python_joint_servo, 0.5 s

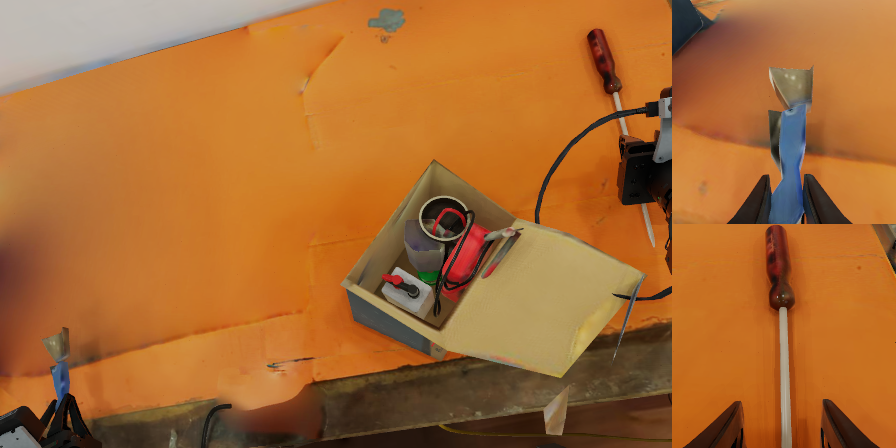R joints -19 102 37 28 -10 -7, 413 -343 52, 80 -10 -59, -12 -99 0, 39. L joints 66 94 17 43 46 27, 234 462 60, 89 23 -40, 25 -97 0, 17. Camera 151 -35 713, 35 13 -93, -17 -96 -20
right.servo_j([-0.338, 1.785, 0.650, 0.496, -0.173, -0.126])
right.gripper.move(0.039)
left.servo_j([1.157, 1.648, 0.291, 0.745, 0.810, 0.467])
left.gripper.move(0.017)

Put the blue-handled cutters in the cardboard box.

left.servo_j([0.794, 0.997, 0.326, -0.047, 0.432, 0.147])
left.gripper.move(0.000)
